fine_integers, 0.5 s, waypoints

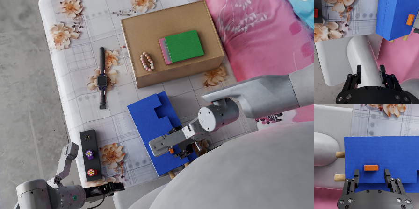R 224 -37 116, -5 41 -91, 99 12 0, 49. L 154 170 162, -8 -53 -84, 10 -85 53, 36. Camera 130 51 1026, 25 -8 -96, -31 -95 0
22424,-3689,11584,-18580,-20905,-3964,4932,15431,17049,16186,25766,978,-1436,3565

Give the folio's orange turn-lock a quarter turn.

22262,-2785,9240,-18513,-20938,-3938,0,15432,17049,16187,25768,978,-1450,3546
